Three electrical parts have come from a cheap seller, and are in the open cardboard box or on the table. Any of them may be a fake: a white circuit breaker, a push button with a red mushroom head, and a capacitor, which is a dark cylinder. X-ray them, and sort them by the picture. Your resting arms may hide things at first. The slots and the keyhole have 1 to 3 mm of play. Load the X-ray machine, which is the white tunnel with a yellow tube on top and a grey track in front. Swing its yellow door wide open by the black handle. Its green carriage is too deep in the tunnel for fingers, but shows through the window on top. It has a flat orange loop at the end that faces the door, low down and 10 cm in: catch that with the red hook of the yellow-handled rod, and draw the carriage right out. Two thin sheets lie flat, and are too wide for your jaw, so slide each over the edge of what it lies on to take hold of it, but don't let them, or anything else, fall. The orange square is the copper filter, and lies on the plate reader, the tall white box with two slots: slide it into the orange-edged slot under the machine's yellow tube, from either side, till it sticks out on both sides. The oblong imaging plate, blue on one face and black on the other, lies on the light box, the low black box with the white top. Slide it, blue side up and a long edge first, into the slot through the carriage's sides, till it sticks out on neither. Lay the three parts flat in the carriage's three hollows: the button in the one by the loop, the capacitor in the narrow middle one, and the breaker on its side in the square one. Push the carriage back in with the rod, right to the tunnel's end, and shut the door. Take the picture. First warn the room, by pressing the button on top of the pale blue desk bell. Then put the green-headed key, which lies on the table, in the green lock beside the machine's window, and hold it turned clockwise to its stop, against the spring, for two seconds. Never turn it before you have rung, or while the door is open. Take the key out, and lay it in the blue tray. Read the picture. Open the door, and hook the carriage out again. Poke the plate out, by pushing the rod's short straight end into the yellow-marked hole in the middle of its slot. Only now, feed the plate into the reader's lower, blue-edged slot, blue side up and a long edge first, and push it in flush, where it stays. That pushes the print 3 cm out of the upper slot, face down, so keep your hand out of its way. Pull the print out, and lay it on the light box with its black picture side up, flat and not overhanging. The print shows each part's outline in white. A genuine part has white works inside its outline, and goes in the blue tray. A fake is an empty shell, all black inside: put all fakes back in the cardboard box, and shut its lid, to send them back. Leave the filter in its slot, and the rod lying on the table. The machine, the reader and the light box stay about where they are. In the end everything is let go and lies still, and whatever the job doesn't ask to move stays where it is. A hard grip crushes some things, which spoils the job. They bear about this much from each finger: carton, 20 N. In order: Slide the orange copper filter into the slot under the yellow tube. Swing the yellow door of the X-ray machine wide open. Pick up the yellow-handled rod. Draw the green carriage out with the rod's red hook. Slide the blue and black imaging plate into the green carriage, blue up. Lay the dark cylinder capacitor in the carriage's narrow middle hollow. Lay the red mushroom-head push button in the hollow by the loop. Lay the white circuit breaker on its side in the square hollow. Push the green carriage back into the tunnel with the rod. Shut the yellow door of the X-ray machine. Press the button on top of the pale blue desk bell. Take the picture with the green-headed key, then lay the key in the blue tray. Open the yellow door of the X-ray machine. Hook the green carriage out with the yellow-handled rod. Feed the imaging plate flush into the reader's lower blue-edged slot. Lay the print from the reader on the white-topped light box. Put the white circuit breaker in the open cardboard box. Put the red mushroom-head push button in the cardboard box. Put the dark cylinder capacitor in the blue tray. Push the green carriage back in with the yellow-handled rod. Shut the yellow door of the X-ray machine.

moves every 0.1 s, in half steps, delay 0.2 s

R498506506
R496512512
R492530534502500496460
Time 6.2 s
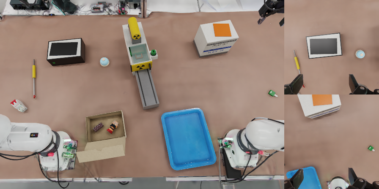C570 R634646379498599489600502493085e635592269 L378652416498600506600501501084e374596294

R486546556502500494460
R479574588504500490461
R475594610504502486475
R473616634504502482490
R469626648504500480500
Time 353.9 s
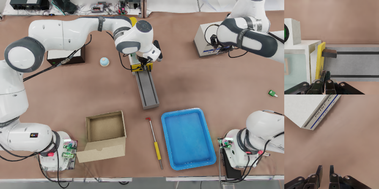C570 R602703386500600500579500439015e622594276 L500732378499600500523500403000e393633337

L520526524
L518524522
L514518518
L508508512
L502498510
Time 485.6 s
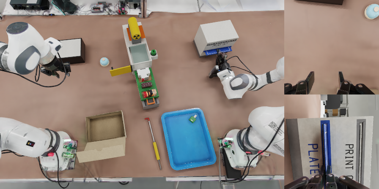C570 R628745421487499599501400499003e683638327 L394704352500600500597500522047e361597243

R496500498
hold
hold
hold
hold
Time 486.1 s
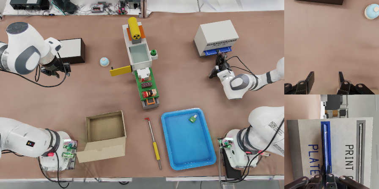C570 R628745421486499599501400499003e683638327 L394704352500600500597500522047e361597243

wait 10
R500500500500500500519
R500500500500500500519
R500500500500500500519
R500500500500500500508
hold
hold
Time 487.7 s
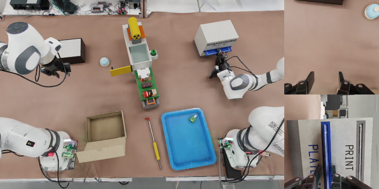C570 R628745421486499599501400499022e683638327 L394704352500600500597500522047e361597243

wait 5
R500500494
R502500488
R504498476
R506498462
R510498450e526498476
R514496440500502502500e532498470
R518494444498502508500
R520492452498502512500
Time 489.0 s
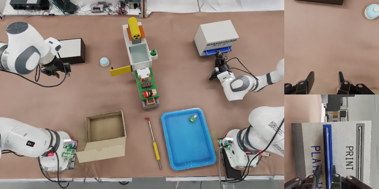C570 R627746416484499599501400499022e684638326 L394704352500600500597500522047e361597243

R514492466498502520500
R510490478498502526500
R506490488496500532500
R502492492496500536500
R502492494494500536500
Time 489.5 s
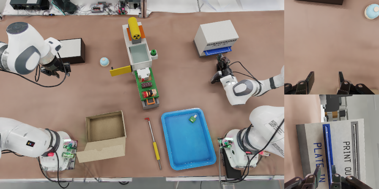C570 R629746411485500599509400501022e688638323 L394704352500600500597500522047e361597243

R502494492494498536500
R504496492492498536500
R504498494492498538500
R504498494492498538500
R504498494492498538500
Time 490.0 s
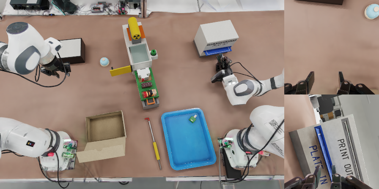C570 R629745411483499599528404504022e690639321 L394704352500600500597500522047e361597243

R502498496492498536500
R504498496492500536500
R502498498494500534500
R502498498494498534500
R502500498494498528500
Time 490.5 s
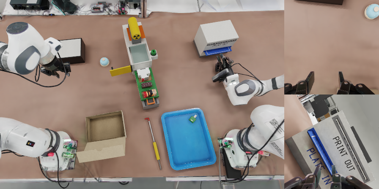C570 R629745410482500598545411508022e693640319 L394704352500600500597500522047e361597243

R504500500496500522500
R504500502496500516500
R502500502498500512500
R502500502498500510478
R502500502498500508478
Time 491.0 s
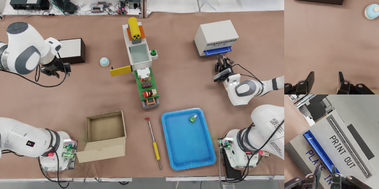C570 R629745410481500598554416510022e694641318 L394704352500600500597500522047e361597243

R504500502498500506479
R504500502498500504493
hold
hold
hold
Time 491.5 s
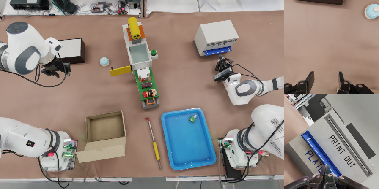C570 R630745410482500598557418511000e695641317 L394704352500600500598500522047e361597243

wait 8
R498500502
R498500504
R496500508
R496500514
R496502520
R494504526
R494506530
R492506532
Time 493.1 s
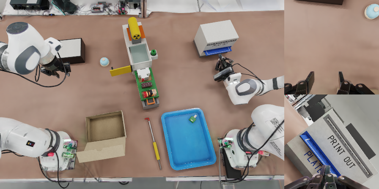C570 R629745412481500598556418511000e695641317 L394704352500600500598500522047e361597243

R494508534
R494508536
R496508538
R498508540
R498510540496506502500
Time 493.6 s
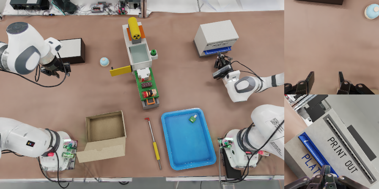C570 R628744416479498598556418511000e694642319 L394704352500600500598500522047e361597243

R500510538496506502500
R500510532496506502500
R502510526496506502500
R504510520496506500500
R504510516494508500500
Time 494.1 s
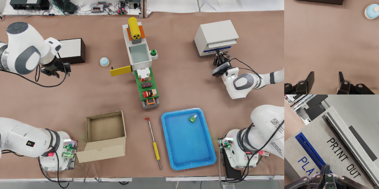C570 R627744421478498598556418510000e694644320 L394704352500600500598500522047e361597243

R504510512494508500500
R504510510494506500500
R504510510496506500500
R506510510496506500500
R504508508496506500500
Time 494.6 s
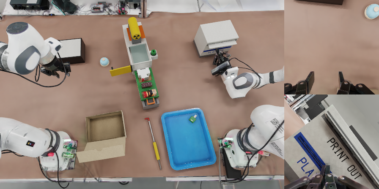C570 R627744421479498598556418510000e693644321 L394704352500600500598500522047e361597243

R504508506
R504508506
R504508506
R504508506
R504508506
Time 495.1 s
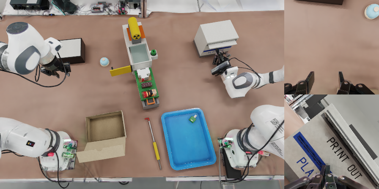C570 R627744422480498598557418510001e693644321 L394704352500600500598500522047e361597243

R504508506
R504508506
R504508506
R504508506
R506508500
R506508496
R510508482
R512508466
R516508442498502496500
R522504418500500492500
R529480402506492474526
R533454394512482456526
R535418412522472434525
R532390434528464418514
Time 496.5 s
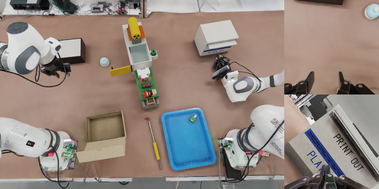C570 R628748412478501598551415512013e693640318 L394704352500600500598500522047e361597243

R520382466528464420500
R506386488524466426500
R494412494518472444500
R482440496512478460500
R478468488508484476500
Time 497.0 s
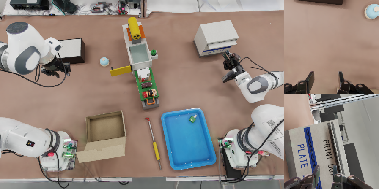C570 R635731410463498593511401503027e686624311 L394704352500600500598500522047e361597243

R482488482504490486500
R488496478504494490500
R492500476502494492500
R494498478502496494500
R496498480502496494500
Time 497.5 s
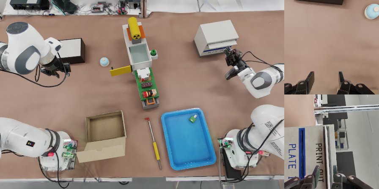C570 R632728411459500591503400501027e680617310 L394704352500600500598500522047e361597243

R498496482502496494500
R502494486
R506492492
R506492496
R504492498
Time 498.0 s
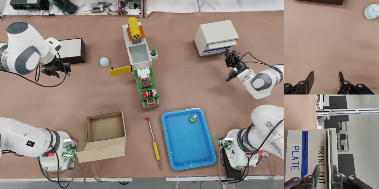C570 R631728409457501590500400501027e679616309 L394704352500600500598500522047e361597243

R502494498
hold
hold
hold
hold
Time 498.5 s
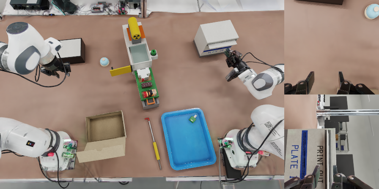C570 R632727408457500590499400500027e678615309 L394704352500600500598500522047e361597243

hold
R498502506
R496502510
R492504518
R488504528
R484504538
R480508548
R478512554
R476518556
R480520556496504504500
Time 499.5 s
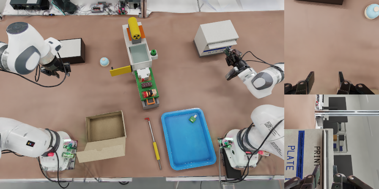C570 R630725410455499589499400498027e678615309 L394704352500600500598500522047e361597243

R482522554494506504500
R488524546494506504500
R490524540494506504500
R494522534494506502500
R496522530494508502500
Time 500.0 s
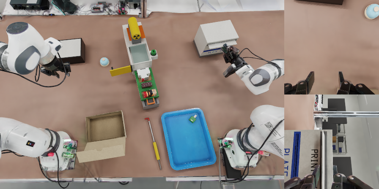C570 R627725415454498589500400497027e678617312 L394704352500600500598500522047e361597243

R498522528494508502500
R496520528494506502500
R496520526494506502500
R494518524496504502500
R496512516
